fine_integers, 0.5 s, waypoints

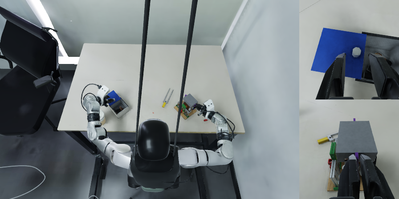R 335 -259 120, 75 56 -35, 59 -80 -2, 4. L 381 257 112, 54 -47 -70, -64 -77 2, 29. Camera -163 33 1019, 51 -1 -86, 1 -100 2
33525,-25866,11956,-22037,-7134,-15208,357,38143,25737,11248,25084,-9019,10440,2896

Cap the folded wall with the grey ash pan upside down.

33498,-25568,10384,-22061,-7096,-15190,0,38083,25725,11190,25081,-9166,10452,2990
